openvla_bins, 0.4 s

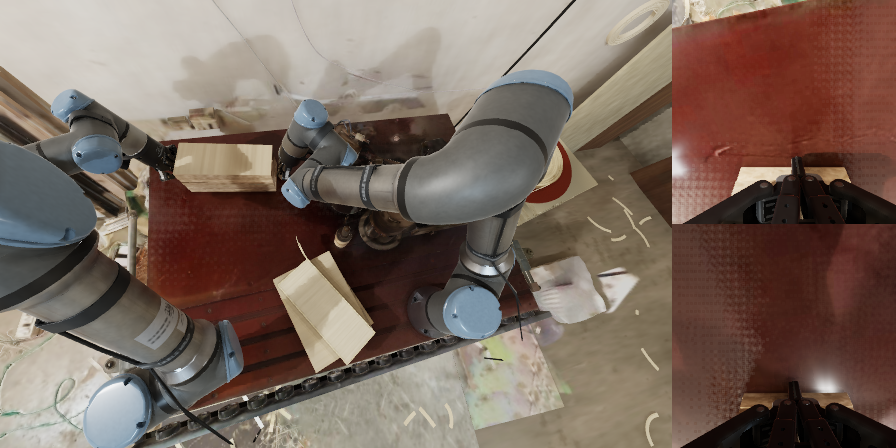R -198 -175 846, -46 32 83, 7 94 -32, 0. L -500 -168 807, 26 29 92, -7 -94 32, 0. Camera 776, 11 -33 -94

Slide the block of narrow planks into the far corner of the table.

117 119 129 129 126 125 0 118 124 128 128 126 125 0
